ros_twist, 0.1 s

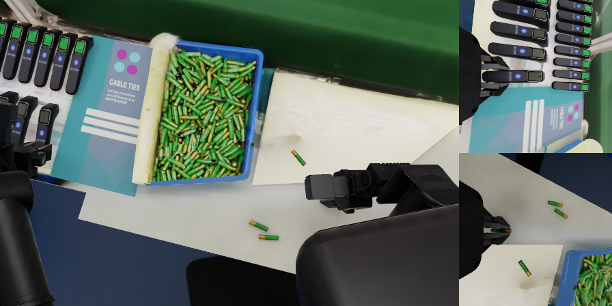R 225 -120 17, 3 29 -96, 99 -11 0, 10. L 447 507 21, 43 -15 -89, -34 -94 0, 29. Camera 152 117 941, 22 -4 -97, -18 -98 0

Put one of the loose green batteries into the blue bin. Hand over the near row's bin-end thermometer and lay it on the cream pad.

right_twist: {linear: {x: 0.001, y: 0.000, z: 0.090}, angular: {x: 0.03, y: -0.02, z: 0.00}}
right_gripper: {position: 0.000}
left_twist: {linear: {x: 0.005, y: -0.006, z: 0.094}, angular: {x: 0.00, y: 0.00, z: 0.00}}
left_gripper: {position: 0.000}
